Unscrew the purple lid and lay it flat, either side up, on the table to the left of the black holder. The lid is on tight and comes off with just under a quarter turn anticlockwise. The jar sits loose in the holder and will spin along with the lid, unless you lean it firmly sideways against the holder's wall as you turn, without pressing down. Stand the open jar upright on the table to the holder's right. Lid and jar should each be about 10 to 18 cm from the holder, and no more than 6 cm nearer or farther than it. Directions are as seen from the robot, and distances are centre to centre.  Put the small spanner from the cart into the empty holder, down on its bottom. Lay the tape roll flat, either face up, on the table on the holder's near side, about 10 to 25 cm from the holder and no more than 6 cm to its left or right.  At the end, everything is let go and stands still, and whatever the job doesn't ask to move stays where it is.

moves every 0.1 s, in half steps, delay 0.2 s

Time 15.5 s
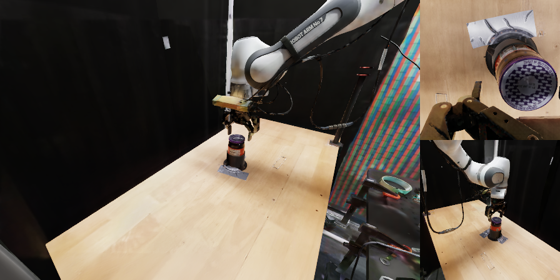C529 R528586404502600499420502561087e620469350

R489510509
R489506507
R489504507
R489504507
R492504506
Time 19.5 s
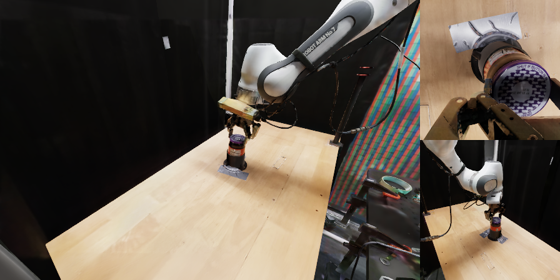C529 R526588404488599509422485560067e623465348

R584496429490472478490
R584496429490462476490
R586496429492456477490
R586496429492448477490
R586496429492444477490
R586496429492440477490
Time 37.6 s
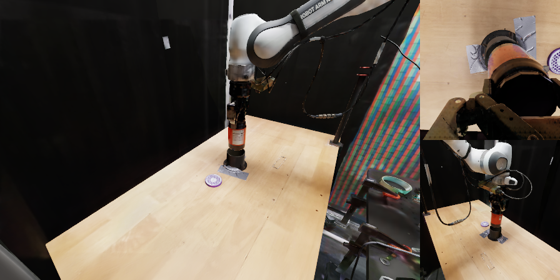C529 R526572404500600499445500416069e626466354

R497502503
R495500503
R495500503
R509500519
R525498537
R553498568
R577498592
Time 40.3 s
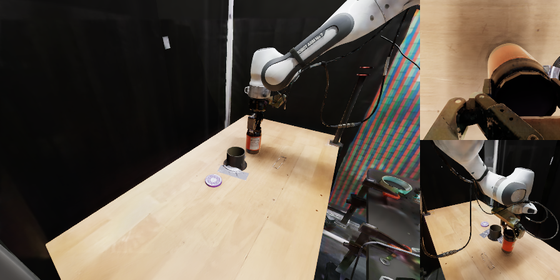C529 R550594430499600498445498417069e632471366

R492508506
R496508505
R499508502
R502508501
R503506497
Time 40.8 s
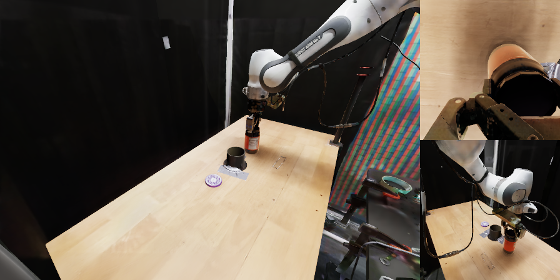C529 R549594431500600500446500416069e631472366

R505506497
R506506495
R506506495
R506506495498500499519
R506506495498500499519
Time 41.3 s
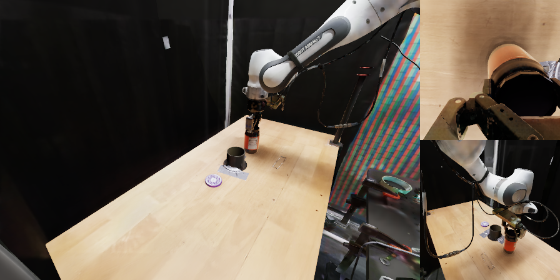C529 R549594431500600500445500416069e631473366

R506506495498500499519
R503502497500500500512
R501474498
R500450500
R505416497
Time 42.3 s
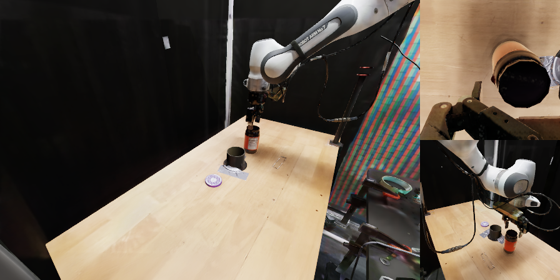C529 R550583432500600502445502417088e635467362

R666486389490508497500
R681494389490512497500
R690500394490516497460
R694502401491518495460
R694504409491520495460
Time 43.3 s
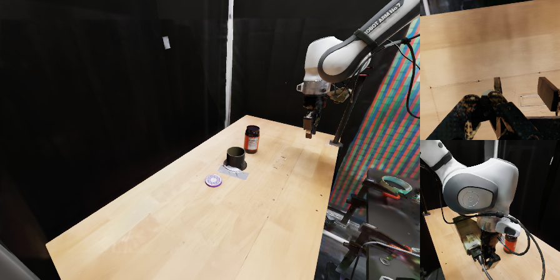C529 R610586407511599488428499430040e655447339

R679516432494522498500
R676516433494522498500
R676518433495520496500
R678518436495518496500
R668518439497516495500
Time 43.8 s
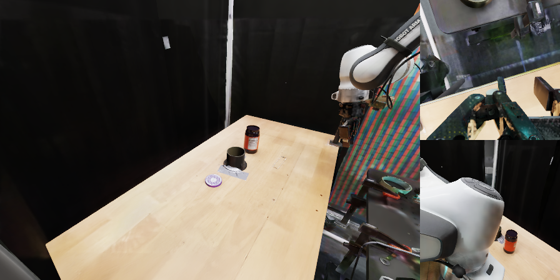C529 R644592396514597478418499443040e663444331

R661518443497516497500
R633514452499510498500
R610510460
R574504470
R549500477
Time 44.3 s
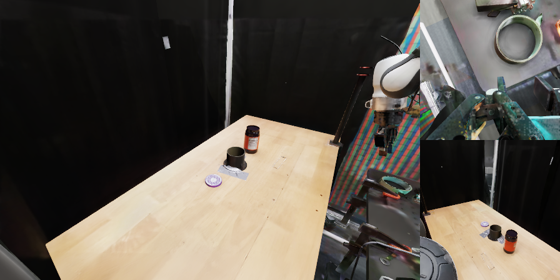C529 R674596388515595472412500452040e668444329

R524496484505498504500
R510494488505498504500
R505492491505496504500
R503492490503496503500
R503492490503496503500
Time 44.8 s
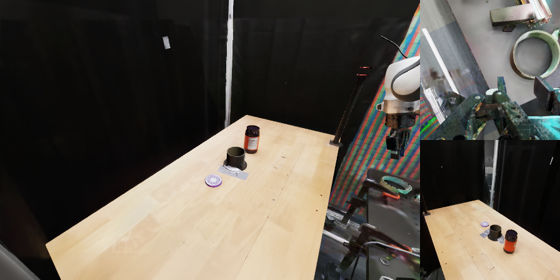C529 R679597386515595472412501453040e670444329

R503492490503496503500
R504492493
R504494495
R501496496
hold
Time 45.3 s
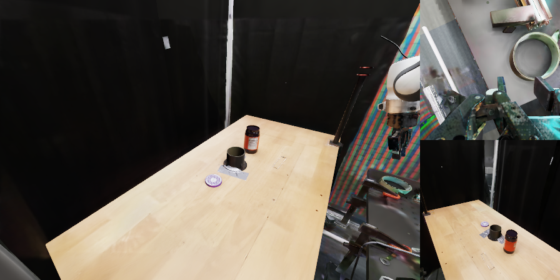C529 R680596385515595473412500452040e670443327

hold
hold
hold
hold
hold
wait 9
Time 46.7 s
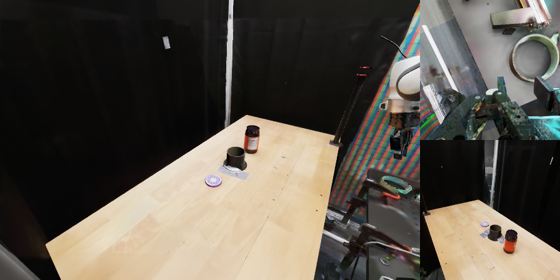C529 R680596384515595474413500452040e670443325

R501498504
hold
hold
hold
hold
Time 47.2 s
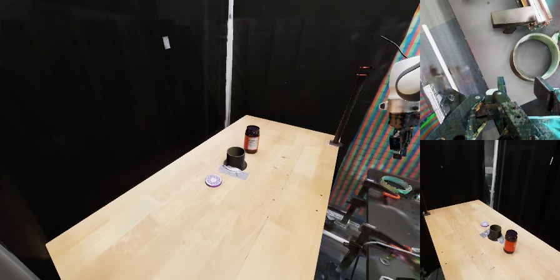C529 R680596385515595474413500452040e670443327

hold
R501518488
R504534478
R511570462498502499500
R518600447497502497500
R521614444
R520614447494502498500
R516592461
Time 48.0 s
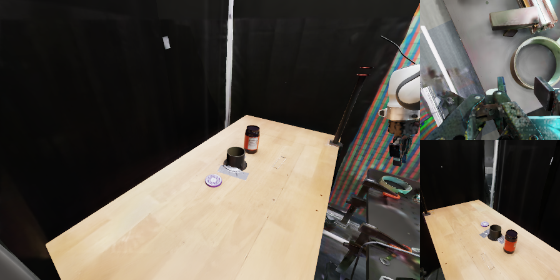C529 R681607380516595473413500451040e670445335

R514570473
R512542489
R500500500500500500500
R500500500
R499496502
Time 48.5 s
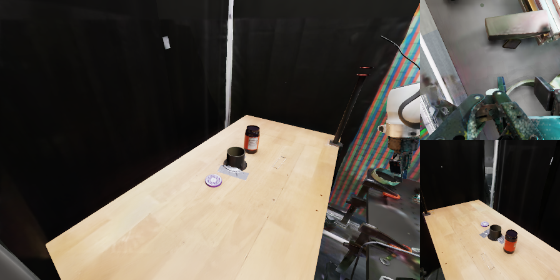C529 R683617375515594470413499451040e671449348

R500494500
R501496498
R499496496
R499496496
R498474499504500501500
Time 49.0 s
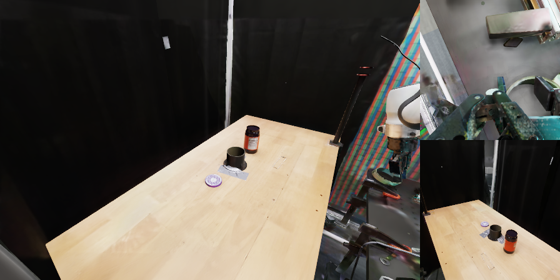C529 R683617376515594471413499451040e671449348

R497454503507502504500
R498438514511502505500
R498428520513502506500
R500452534515500506500
R504482543516500509500
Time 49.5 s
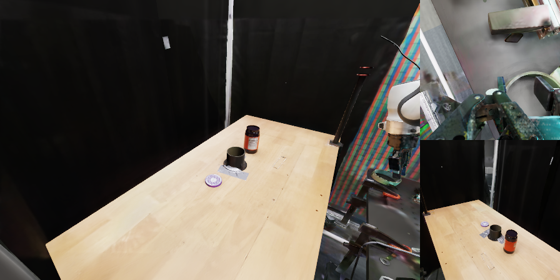C529 R683612380514595474412499452040e671448345

R504524528516500509500
R506558516516500511500
R508568502512500510500
R509568490508500507500
R509550490505500504500
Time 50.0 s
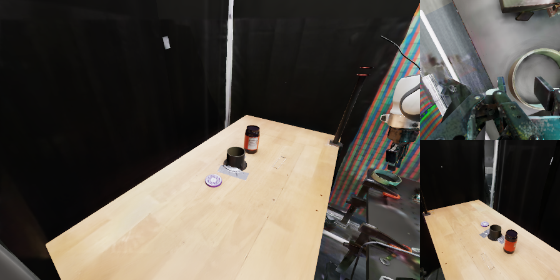C529 R683613386509598484412500453040e672448343

R506530493
R505514497
R503504503
R505500504
R505500504
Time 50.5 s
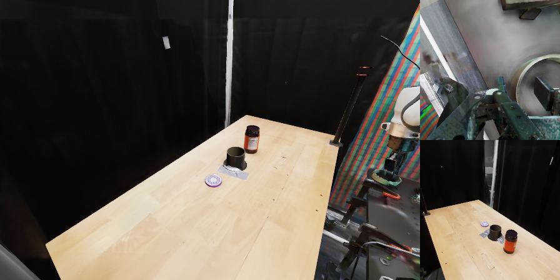C529 R683619384507599484412499453040e674451352

R503500503
hold
hold
R495502496
R497502497
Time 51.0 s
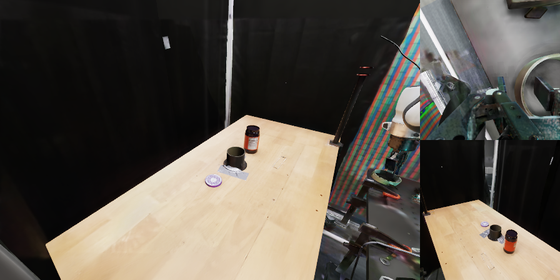C529 R684619385508599486412500453040e674451352

R497502495
R499500496
hold
hold
hold
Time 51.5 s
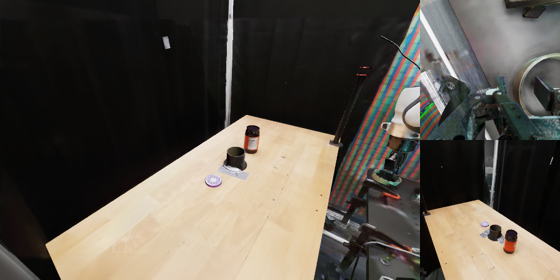C529 R684620385508599486412500453040e673451352

hold
R500498500502500501460
R500498500502500501460
R500498500500500500463
R500498500500500500473
R501498502500498500482
R501498502500498500491
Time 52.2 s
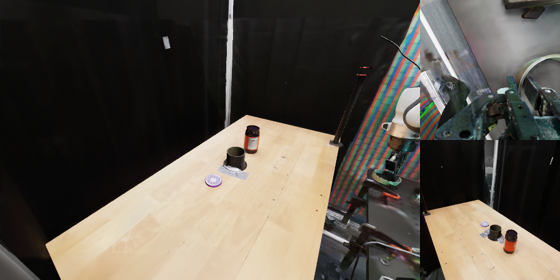C529 R684620385507599486412500453009e673451352

R502498501500500500495
R502498501500500500495
R501498502500500500495
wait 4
R493462502
R485426502
R477394500
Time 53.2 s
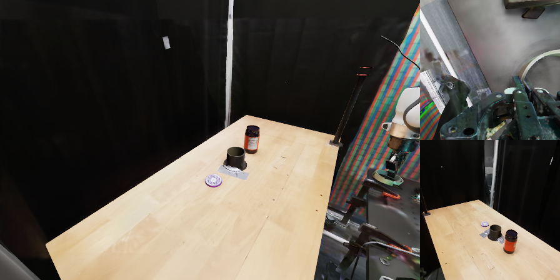C529 R684619385507599486412500453005e673450348

R472372496
R476398489
R482432484
R483468480
R485492481
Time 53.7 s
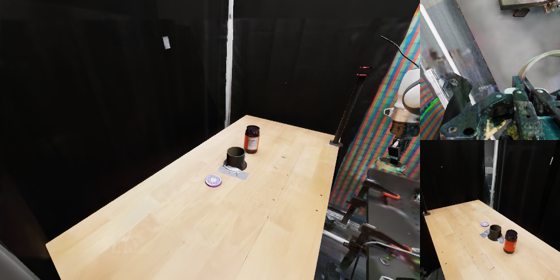C529 R682602387509599487412502453005e671444332

R486502483
R487504488
R490502493
R492500498
R496500499
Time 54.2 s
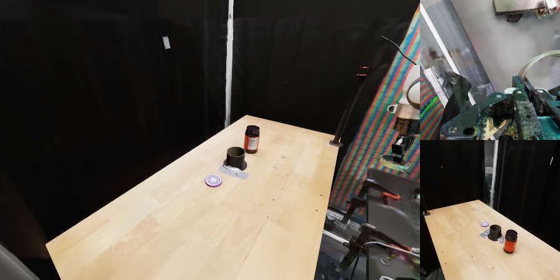C529 R680601385508599487412500453005e670443325

hold
hold
hold
R482496505
R462492508
R417486511
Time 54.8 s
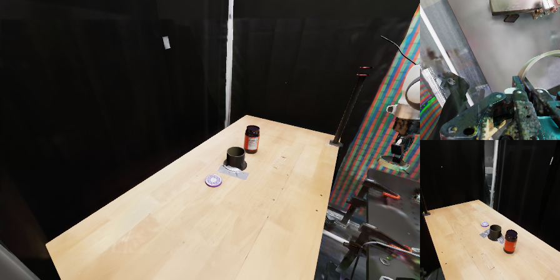C529 R679602385507599486412500453005e670443325

R383480513
R350480514
R333480513
R324486508
R324492504
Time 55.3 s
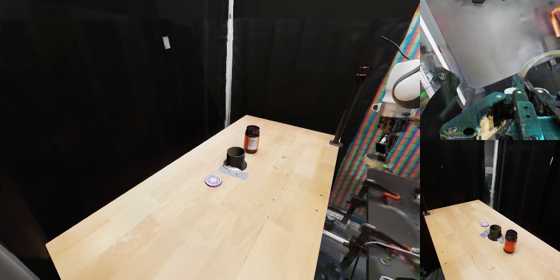C529 R658599386507599486413499451005e666443324

R323500500
R321510497
R320516495496506499495
R316522494494506498495
R314524495494506498495
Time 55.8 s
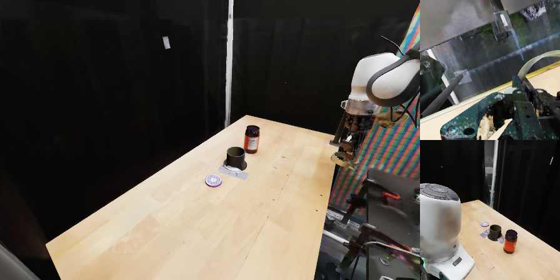C529 R625597384507599489413501450005e660444325

R311526496494506498495
R311528496494506498495
R313530499494506498495
R328546503497506497495
R342560505497506495495
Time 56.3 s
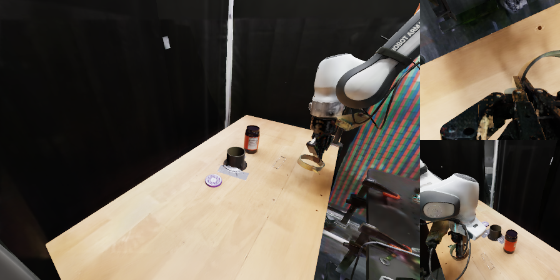C529 R591597379506599488413499450005e650448336

R379580508497506495495
R409594511497504495495
R445592517497504495495
R468584522
R482566526
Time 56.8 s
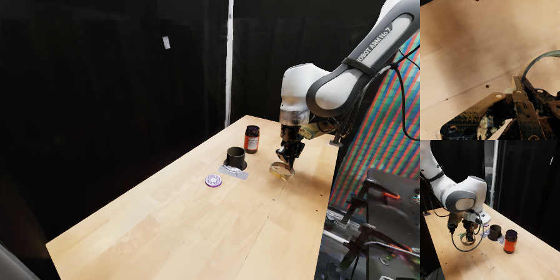C529 R570605376507599485413499450005e639455347

R488552526504504499495
R489540522506504500495
R490532520506504500495
R492528519506504500495
R492524519504504499495
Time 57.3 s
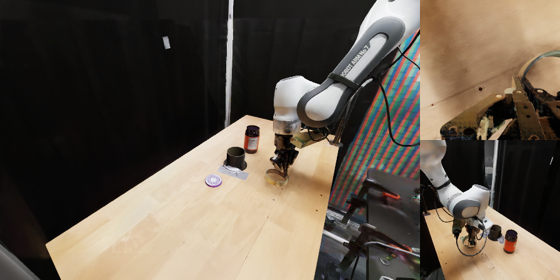C529 R568612377507598484413498451005e634460353

R494524519504504499495
R494524519504504499495
R494524519504504499495
R495522515
R495516509
R497510503
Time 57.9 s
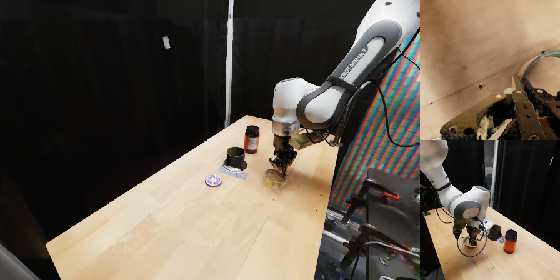C529 R568614379507599485412499452005e633461354

hold
R500496500
R500496500
R502496501
R502496499
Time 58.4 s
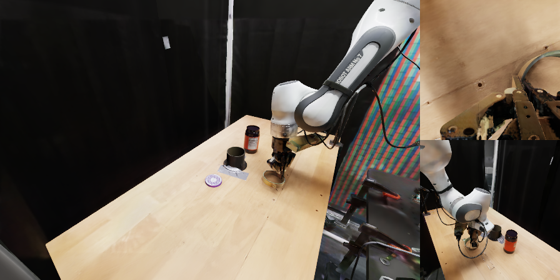C529 R567615380507599486412499453005e632463355

R502496499
R502496499
R502496499
R502496499
R502496499
R502496499
R502496499
R502496499
R502496499
R502496499
R504498499
R505498497
R505500497
R505500497
R505500497
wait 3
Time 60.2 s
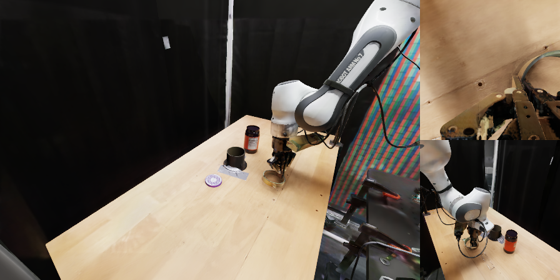C529 R567615380507599486412500453005e633463355

hold
hold
R500500500500500500535
R500500500500500500535
R500500500500500500533
R500500500500500500525
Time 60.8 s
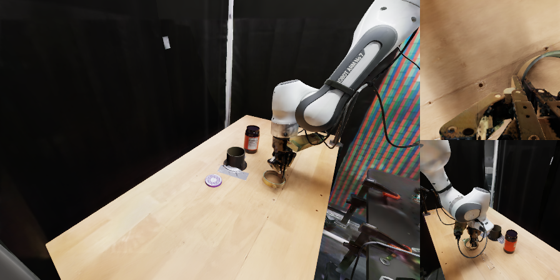C529 R567615380507599486412500453015e633462355

R500478500500500500516
R500456500500500500508
R505422489500498500500
R509396476498496499500
R525400443495482496500
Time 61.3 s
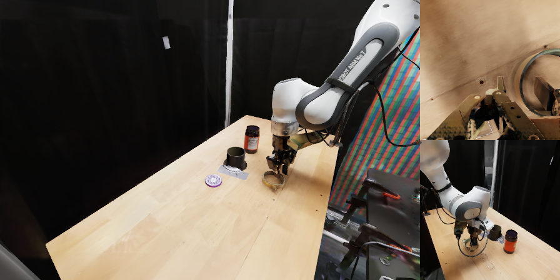C529 R567611380508599487412500452040e635460352

R540416416493468494500
R560448376492452491500
R574476349490440491500
R584492331488432490500
R587496326489428488500
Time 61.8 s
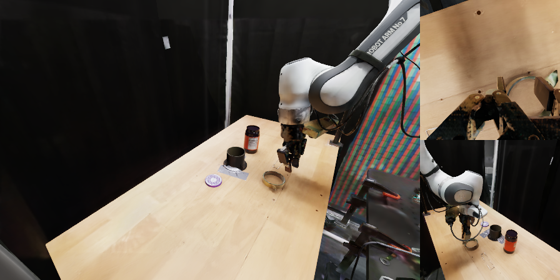C529 R573598365515598487424503435040e641452339

R587494326489428488500
R584490329489426488500
R580490336490428491500
R576488343490430491500
R563490366493450496500
